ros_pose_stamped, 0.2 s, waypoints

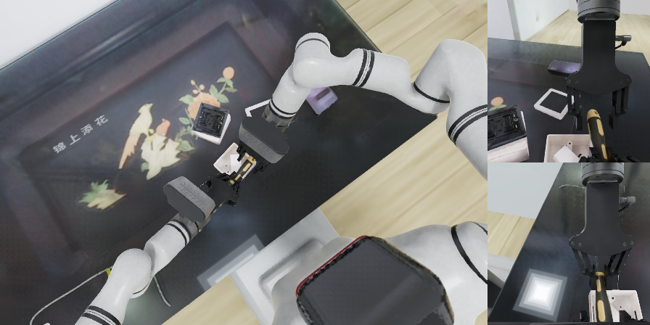R 313 -41 111, -12 46 -88, 97 24 -1, 44. L 302 12 103, 19 -77 -61, -97 -24 0, 15. Camera 209 52 841, 15 -11 -98, -58 -81 0
right_pose: {position: {x: 0.3133, y: -0.0411, z: 0.1106}, orientation: {x: -0.597, y: -0.764, z: -0.148, w: 0.195}}
right_gripper: {position: 0.0439}
left_pose: {position: {x: 0.3018, y: 0.0118, z: 0.1031}, orientation: {x: 0.707, y: -0.554, z: 0.345, w: 0.271}}
left_gripper: {position: 0.0146}

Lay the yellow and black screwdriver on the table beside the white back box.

right_pose: {position: {x: 0.3196, y: -0.0662, z: 0.1347}, orientation: {x: -0.624, y: -0.742, z: -0.157, w: 0.187}}
right_gripper: {position: 0.0453}
left_pose: {position: {x: 0.3116, y: 0.0283, z: 0.0987}, orientation: {x: 0.707, y: -0.553, z: 0.347, w: 0.271}}
left_gripper: {position: 0.0000}
